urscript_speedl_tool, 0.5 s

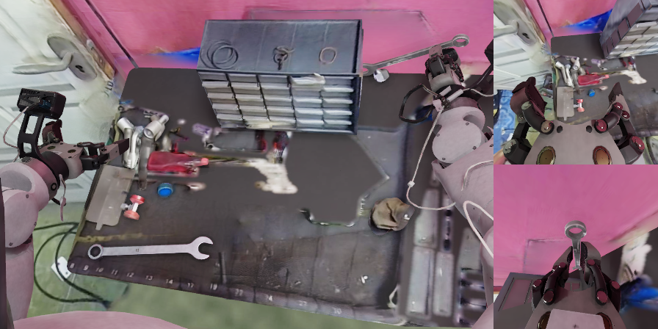R 233 761 566, 1 16 99, 54 83 -14, 13. L -394 668 392, 21 59 78, 97 -2 -24, 121. Camera 871, -16 89 42, 98 18 0

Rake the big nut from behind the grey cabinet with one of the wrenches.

speedl(in_tool([-0.004, -0.009, 0.021, 0.11, -0.04, -0.06]), a=5) # right
rq_move(255) # right
speedl(in_tool([0.000, 0.000, 0.000, 0.00, 0.00, 0.00]), a=5) # left
rq_move(0) # left
